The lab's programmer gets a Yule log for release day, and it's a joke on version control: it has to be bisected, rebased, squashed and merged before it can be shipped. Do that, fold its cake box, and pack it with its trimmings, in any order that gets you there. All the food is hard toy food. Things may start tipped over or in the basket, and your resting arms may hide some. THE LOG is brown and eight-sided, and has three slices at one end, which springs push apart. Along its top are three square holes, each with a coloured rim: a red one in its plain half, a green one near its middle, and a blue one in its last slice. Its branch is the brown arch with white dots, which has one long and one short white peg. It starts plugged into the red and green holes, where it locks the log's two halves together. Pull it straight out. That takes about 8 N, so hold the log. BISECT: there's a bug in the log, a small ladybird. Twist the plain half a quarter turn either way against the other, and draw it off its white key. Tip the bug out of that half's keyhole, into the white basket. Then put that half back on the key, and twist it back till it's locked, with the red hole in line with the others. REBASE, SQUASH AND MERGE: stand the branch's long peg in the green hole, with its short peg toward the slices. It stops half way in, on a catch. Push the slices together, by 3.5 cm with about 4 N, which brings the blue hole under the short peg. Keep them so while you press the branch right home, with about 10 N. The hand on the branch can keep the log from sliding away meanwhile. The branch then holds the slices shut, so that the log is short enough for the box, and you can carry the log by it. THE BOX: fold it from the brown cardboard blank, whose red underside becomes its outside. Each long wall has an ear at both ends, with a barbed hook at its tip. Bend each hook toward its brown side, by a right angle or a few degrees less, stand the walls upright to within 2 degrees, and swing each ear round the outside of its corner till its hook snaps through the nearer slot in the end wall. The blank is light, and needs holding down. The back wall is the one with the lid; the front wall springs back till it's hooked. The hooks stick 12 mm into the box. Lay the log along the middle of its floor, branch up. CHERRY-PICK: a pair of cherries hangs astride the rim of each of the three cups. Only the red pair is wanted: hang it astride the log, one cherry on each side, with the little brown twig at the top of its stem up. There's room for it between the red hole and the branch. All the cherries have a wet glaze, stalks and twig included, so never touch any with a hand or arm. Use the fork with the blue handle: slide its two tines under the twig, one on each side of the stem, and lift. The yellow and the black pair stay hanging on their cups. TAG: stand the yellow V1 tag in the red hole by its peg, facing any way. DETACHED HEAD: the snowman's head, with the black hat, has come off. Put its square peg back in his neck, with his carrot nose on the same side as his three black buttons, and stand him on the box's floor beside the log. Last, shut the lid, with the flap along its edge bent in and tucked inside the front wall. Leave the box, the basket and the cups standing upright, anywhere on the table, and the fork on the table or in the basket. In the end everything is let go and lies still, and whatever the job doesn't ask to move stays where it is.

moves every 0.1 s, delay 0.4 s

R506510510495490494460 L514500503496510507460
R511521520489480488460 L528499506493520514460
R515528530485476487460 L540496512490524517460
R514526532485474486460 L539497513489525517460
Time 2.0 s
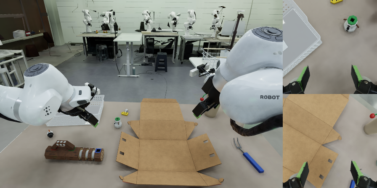C528 R560587383493587549585479549088e602510244 L441616403519587545583510445088e393503284

R515524527486473487460 L538499510488526516460
R515524527485473488460 L539497511488527515460
R516526529484473491460 L539496511487527514460
R515526530483473491465 L538496511486527513466
R512521526486477494475 L533496510488523510476
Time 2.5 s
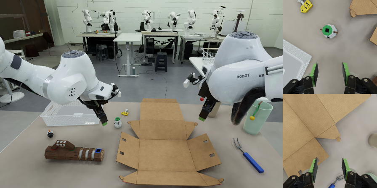C528 R567600394498596528553477581050e600504267 L457615405509596525551517416049e399504296

R509517520488481495484 L526497509490518508486
R504507509494490498494 L512498505495509505500
R501500503 L504498502499502502500
R499497499 L498499500
R500499498 L498499499
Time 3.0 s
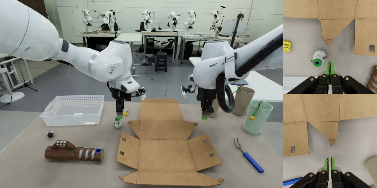C528 R574613407507600503507497600003e594505295 L476615410494600502503502400002e412511315

hold
hold
hold
R498514499 L501513500
R496528499 L503526500
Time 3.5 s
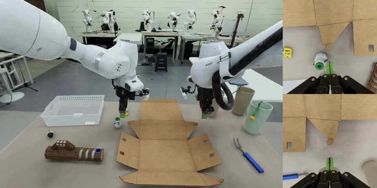C528 R575614409509600500502500600000e593507299 L478614410491600500499500400000e415513319

R496535500 L504534500
R497530502 L503530501
R497518501 L503517501
R496514501 L505511501
R494505501 L507504501
R493498501 L508499501
R492494501 L508495500
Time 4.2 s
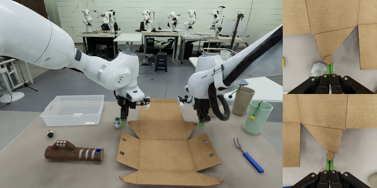C528 R574627408508600499502501600000e591508304 L479626410491600500499500400000e417515322

R492494499 L507496500
R494496500 L507498500
R494497500 L507499501
R497499500 L505500500
R497499500 L504500500
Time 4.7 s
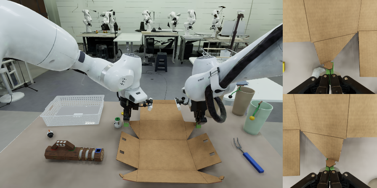C528 R570628409508600500502500600000e590509305 L482627410491600500499500400000e418516323

R505494500 L496495500
R512488500 L488489500
R517473495 L483473496
R515463490 L484463491498500500500
R506473463495500500500 L493473463494501500500
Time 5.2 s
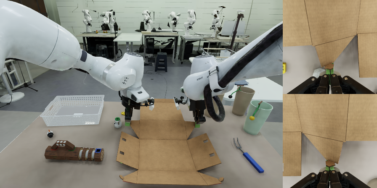C528 R569627409508600499502500600000e590508304 L483626410491600500499500400000e419516323

R501490439490500500500 L497491439490500500500
R498502426488500500500 L499504426488500500500
R498499429489500500500 L497500428489500500500
R499497428489500500500 L497498429488500500500
R499499428489500501500 L498499427489500499500
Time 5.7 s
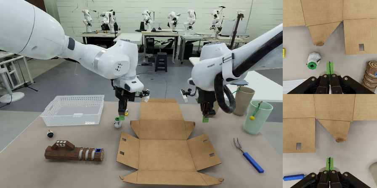C528 R575615399508599494502505600000e594505294 L478614401490599495498495400000e413511315

R499500429490500501500 L498500429489500500500
R499499431490500500500 L498499432489500500500
R498499445492500500500 L498499446491499500500
R498499458494500500500 L499500459493499499500
R500500482 L499500480497500499500
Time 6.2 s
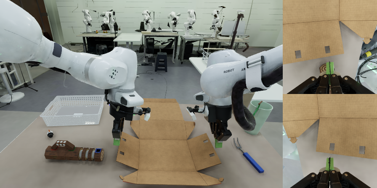C528 R574615361508596473502527596000e600503274 L477614363490596474498474403000e407505300

R501500494 L500500493
hold
hold
hold
hold
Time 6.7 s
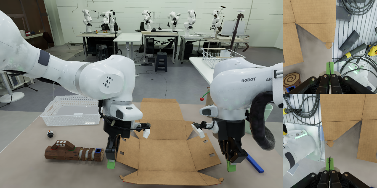C528 R574615340508593463501537593000e605505261 L476614342490592463498463407000e403504291

R500513496 L502513496
R500526492499500499500 L505526491499499500500
R499533489 L506533488
R497528490 L505529489
R496517493 L504518493
R495513494 L506514493
R492505498 L508506497
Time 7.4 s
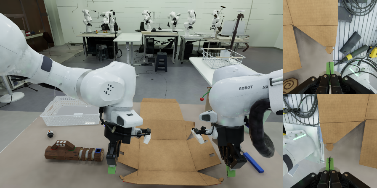C528 R574621338509592462502538593000e604505262 L477621339490592462499462407000e404504292

R491499501 L510499500
R491495502 L510495502
R492496501 L509495501
R492498500 L508498500
R492498501 L508498500
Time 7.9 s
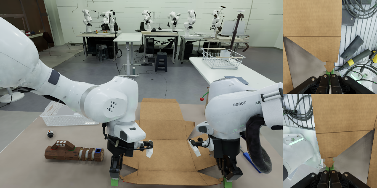C528 R572629335509592462502538593000e603504265 L479629336491592463499462407000e407505295

R495498500 L505499500
R498499500 L503500500
R506495501 L496495502
R513490503 L488491504
R515476509500501501500 L482476510
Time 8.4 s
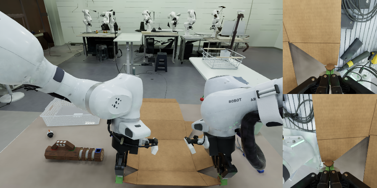C528 R568627336509592462502538593000e603504265 L483627337491592462499462407000e408505296

R510467513500502501500 L482466514
R479474516501511501500 L469469521505501500540
R453489515502520502500 L454480526509501499540
R433501514502524503500 L441488527512500497537
R433501515503526504500 L441488527512500496527
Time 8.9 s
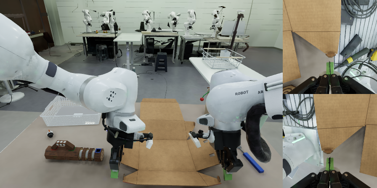C528 R572621339507592463503537593000e603504264 L478621340491592462499462407000e404504293

R433498516503526504500 L441488527512501497518
R433499514503526504500 L442489527511501498508
R432501514502526504500 L443489527511501498500
R433501516501526505500 L445489526511501497500
R433500516499525505500 L457492520509500498500
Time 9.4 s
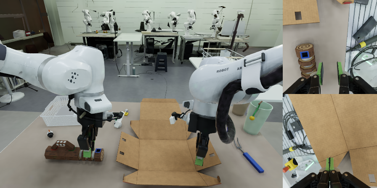C528 R546616347488594467537535586000e599504270 L452610354494598479497479402036e391504276

R432499516498525506500 L467495515507500498500
R432500515497525507500 L487498508504501500500
R433500515497525507500 L496500503
R433500515496525508500 L502500499
R432499516495525509500
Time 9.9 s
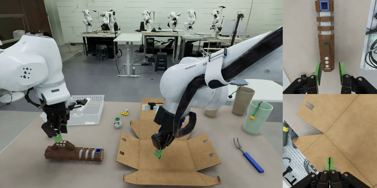C528 R511615355467592479571538560000e592504280 L425605367498600497496497400040e383507262

R435499515495524509500
R437499515496523508500
R449499511497518506500
R461500509498514505500
R483499506498507503500
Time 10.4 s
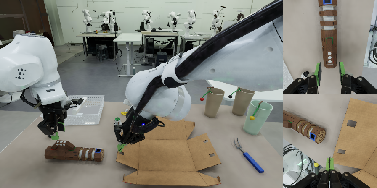C528 R476615363448585492583553518000e581507292 L423605368498600500495500400040e382508260

R494499502
R501498499
R501498500
hold
hold
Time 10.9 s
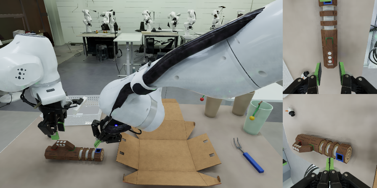C528 R456616367440580502580560495000e572511300 L423605368498600500495500400040e382508260

hold
R486502499501499506500 L500513500499500499500
R471506499501499512500 L499525501499500497500
R462510500501500514500 L500534502
R464511502501500512500 L501531501
R469505503501500508500 L502521500
R472504502501500504500 L501515501
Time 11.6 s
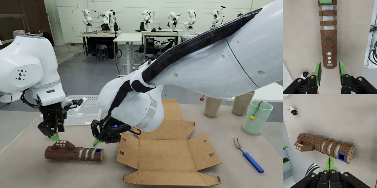C528 R453615367436577502577564496000e572512302 L423607368498600499496499400040e382507261

R484506502 L500507501500500500460
R492506500 L500503501500500500460
R499506501 L500500501500500500463
R499506501 L500501501500500500473
R499505501 L500501500500500500483
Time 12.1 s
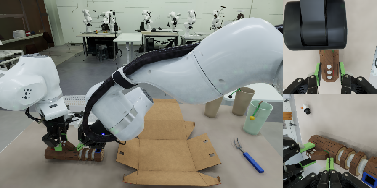C528 R437620367425567502567575497000e564519311 L423619368500600499495499400039e384506266

R499503500 L500501500500500500484
R500503500 L500501500500500500484
R500503500
R500503500
R500503500
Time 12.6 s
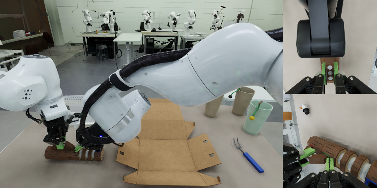C528 R436622367425566503566575497000e563521313 L423619368500600499495499400016e384506266

R500503500
R500503500
R500503500
R500503500
R500503500
R500503500
R500503500
R500503500 L500497500
R500503500 L500494500
R500503500 L500491500
R500503500 L500488500
R500503500 L500481500
R501504500 L501474501
R502505500 L502467501
R504510499 L503464501
R506514499 L503472501
R508520499499500497500e497504504 L502481500
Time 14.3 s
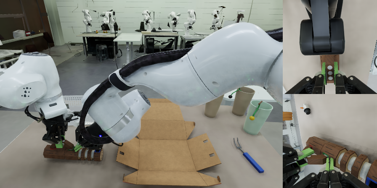C528 R436621367425566503566575497000e563521312 L422617368500600498496498400016e383506265

R510525499499500496500 L502491500
R509523500499500496500 L501489501
R509522500500500497500 L501487502
R509522500500500497500 L501487502
R509522500500500497500 L502487502
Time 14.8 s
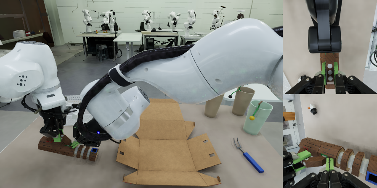C528 R434617367423564503564577497000e563520312 L423610368500600498496498400016e382507262

R509522500499500496500 L502487502
R509522500499500496500 L502487502
R509522500499500496500 L502487502
R509522500500500496500 L502487502
R509523499500500496500 L502488501
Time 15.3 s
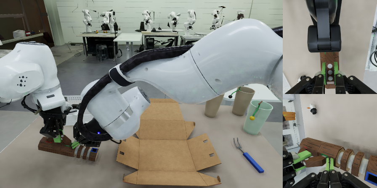C528 R434617367423564503564577497000e563520312 L423610368500600498496498400016e382507262

R509524499500500496500 L502489501
R510524499500500496500 L502489501
R510524499500500496500 L502497501
R510524499500500496500 L502505501
R510524499500500496500 L502513501
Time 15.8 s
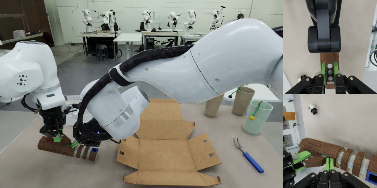C528 R434617367423564503564577497000e563520312 L422610368499600498496498400016e382507262

R508522499499500497500 L501519501
R504512500 L500520500
R502505499 L499523499
R502507499 L499518499
R503509499 L499518498
R503511499 L499518498
R504513499 L499517497
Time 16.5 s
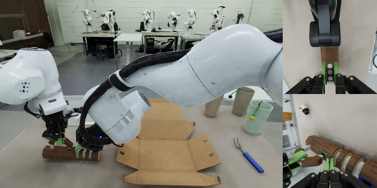C528 R436622367425566503566575496000e562521313 L423614369500600499495499400016e383506264

R503513499 L499517497
R503513499 L499517497
R503513499 L499517497
R503513499 L499517497
R503513499 L499517497
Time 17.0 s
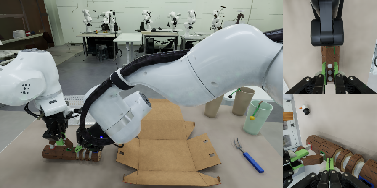C528 R436622367424565503565576497000e563521313 L423615369500600500495500400016e383506264

R503513499 L499517497
R503513499 L499517497
R503513499 L499517497
R503513499 L499517497
R503513499 L499517497
R503513499 L499517497
R503513499 L499517497
R503513499 L499517497
R503513499 L499510497
R503513499 L499503498
R503513499 L500496499499500499490
R504513499 L500490499
R501502499 L498490498500500495490
R499491499500502498500 L498495497500500492490
R510488498500502495500 L497499497500500489490
R521484497500501493500 L498499497500500490490
R538491495499500488500 L502499497499500491490
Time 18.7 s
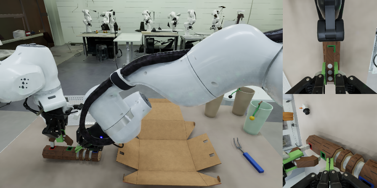C528 R436622367424565503565576497000e563521313 L424611370502600500495500400016e382507263

R545496496499500484500 L504500497499501492490
R548500495499500480500 L512503497499501495490
R546498495498500479500 L518505496
R533505498498500482500 L524506496
R520512500499501485500 L524508497
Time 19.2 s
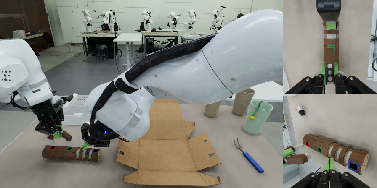C528 R446619367434575504574567495000e567515306 L424606369519598500495501400016e377509259

R504521500500501489500 L523508499
R499523500500500490500 L523508498
R498512502500500495500 L513507499
R500501502 L503507499
R501494501 L497506500
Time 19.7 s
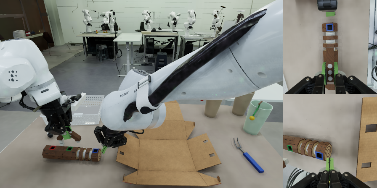C528 R463623365459591502591541494000e571511299 L434606368522597500494501400016e376509261

R501496499 L498506499
R501498500 L498506499
R500498500 L498506499
R500498500 L498506499
R500498500 L499505500
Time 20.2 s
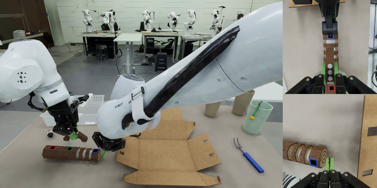C528 R463628365465594502594535494000e568513302 L439606368522597500495501400016e378508263

R500498500 L500503500
R500498500
R500498500
hold
hold
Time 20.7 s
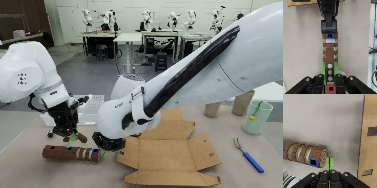C528 R463628365465594502594535494000e568513302 L438608368522598500495501400016e378507263

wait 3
R498501500500501501500 L501504500
R496503502499501503500 L502508501
R496503502 L502510501
R498503501 L502508501
L500507500
L500508500
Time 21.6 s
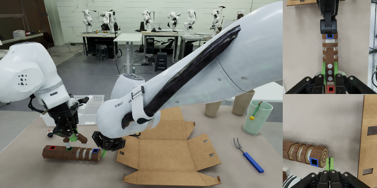C528 R462627365465594502593535493000e568513302 L438609368522598499495501400016e378507264

L500506500
hold
hold
hold
hold
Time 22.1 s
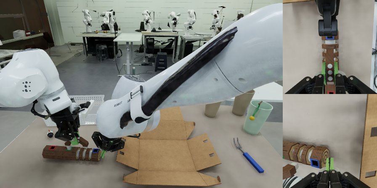C528 R462628366463593501593537493000e568514302 L439613368522598500495501400016e379507266

hold
R495500501501500502500 L500503499
R489500501501500505500 L500508500
R483501501500500508500 L500507500
R480502501500500510500 L501504501
R480501502500500510500 L502501500
R483501501501500509500
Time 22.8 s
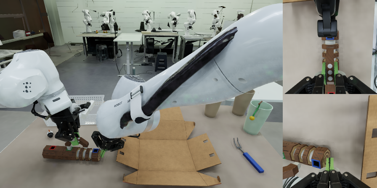C528 R460628366461592502592539493000e568514303 L439614368522598499495500400016e379506266

R487500501500500506500
R487499501500500505500
R491499501500500503500 L501505500
R495499501 L501508500
R498499500 L501512500
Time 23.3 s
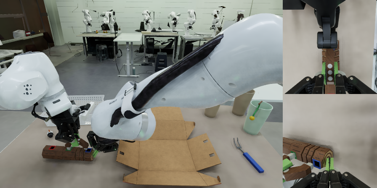C528 R453628367448586503585552493000e566516306 L439615368522598499495501400016e379506267

R498499500 L500513499
R497499499 L500511500
R497499499 L500510500
R497499499 L500508499
R497499499 L500508499
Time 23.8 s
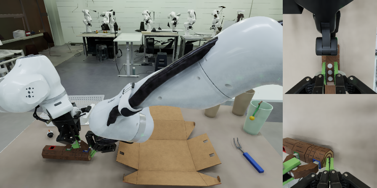C528 R451628367446584503584554493000e565517307 L439618368522598499495500400016e380506268

R507497498500499496500 L500505499
R517496498499499491500 L501501499
R524495498499500488500
R523496499499501489500
R512500499500500494500 L498501499
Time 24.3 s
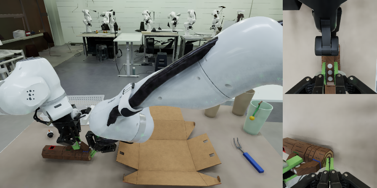C528 R451628367446584503584554493000e565516306 L439619368523597500495501400016e380506269

R504501499 L498501499
L498501499
L498501499
L498501500
L498501500
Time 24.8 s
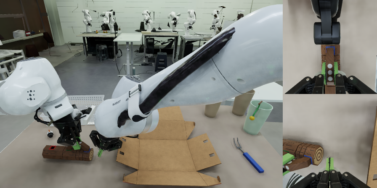C528 R459627366459591502591541493000e567514303 L439619368523597500495501400016e380506269

L498501500
L498501500
L498501500
L498501500
L498501500
L498501500
L499501500
L499501500501500500518
L499501500501500500518
L499501500500500500518
L501498501500500499509
L501497501
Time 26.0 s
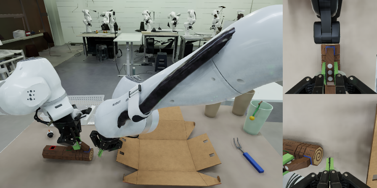C528 R459627366459591502591541493000e567514303 L439619368522597500495501400016e380506269

L501498501
L502498501
L502497502
L502497502
L502498501
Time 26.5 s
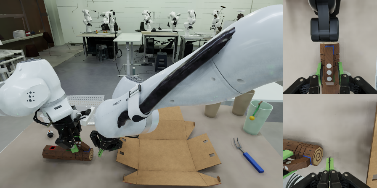C528 R459627366459591502591541493000e567514303 L439620368522598499495500400034e380506269

hold
L496483501499498498538
L491468503498496496538
R504486500500499499500 L484464508493487487535
R507472500500498499500 L481475511489479480525
R500469500504486495540 L480485515487478477516
R491479501508475492540 L482483515486479478506
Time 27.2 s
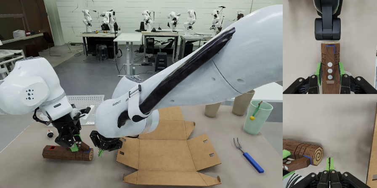C528 R459627366459591502591541493000e568514302 L438616368524597499497500400042e379506268

R480491504510467489537 L483479516484479478500
R477491505511463489527 L480481517482480478500
R477487505510462489518 L481481516480482478500
R478487504509462489509 L480480517479484478500
R479488505506462489500 L480480517478486479500
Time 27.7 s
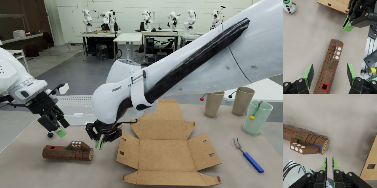C528 R458616365466594500592533522017e569513301 L428604374557582495530473409072e374507267

R477488505505462489500 L480480517477487479500
R478487506504463489500 L480480518475489479500
R479488506504464490500 L480480518475490479500
R484491505503472492500 L479480518474493479500
R488493505502480494500 L479479518473494478500
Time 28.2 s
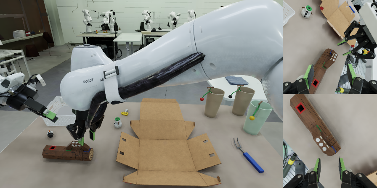C528 R447610366485599498555510583040e558522308 L417595382586551492537428440072e376505283

R495496504501491497500 L480482516477496481500
R499498503 L484485514482496485500
R502500504 L492489507491498493500
R501501503 L497494503
R500501502 L501498501
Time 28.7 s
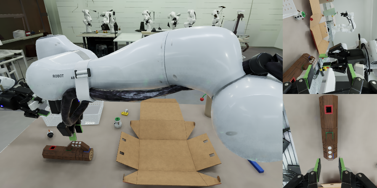C528 R438606367500600499507501600040e545535313 L406586389599510492509401488072e388508314

L501499501
R500501502
R500501502
R500501502
hold
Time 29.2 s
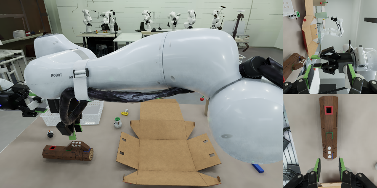C528 R438605367500600499507501600040e544536313 L403583392600500494500400500072e390513325

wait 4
R499512499
R497524498
R498531499
R499528500
R501518500
R501513500
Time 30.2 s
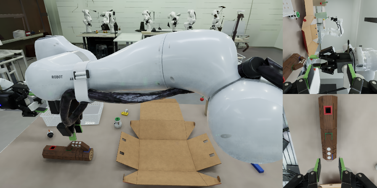C528 R438608368500600499507501600040e544536314 L403583392600500494500400500072e390513324

R501506500501500500460
R501502501501500500460
R501499500500500499463
R501499500500500499473
R500499500500500500483
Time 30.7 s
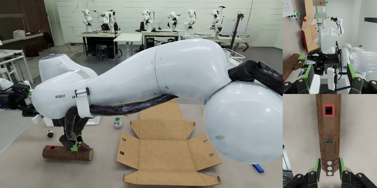C528 R438619367500600500507500600039e543538315 L403583392600500494500400500072e390513324

R500500500500500500484
R501500500500500500484
R501499500
hold
hold
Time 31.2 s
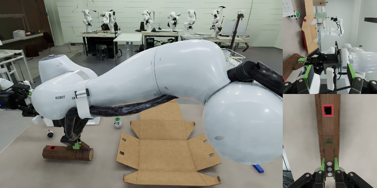C528 R438620367501600500507500600016e543538315 L403583392600500494500400500072e390513324

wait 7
R500487499
R500473499
R507455503
R515450507
R536453516 L524500498
R551458522 L547499496
R560462525 L568500495
